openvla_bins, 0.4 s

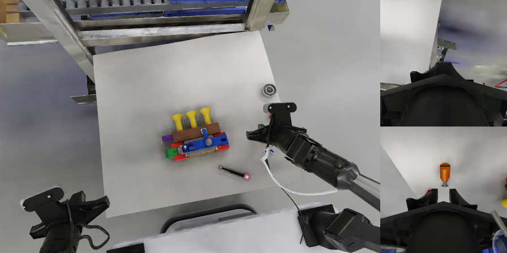R 232 4 735, -5 -23 97, -100 7 -3, 22. L -264 169 574, -23 -27 93, -92 37 -11, 0. Camera 750, 1 -27 -96

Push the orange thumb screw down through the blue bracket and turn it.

128 128 128 128 128 128 62 128 128 128 128 128 128 0
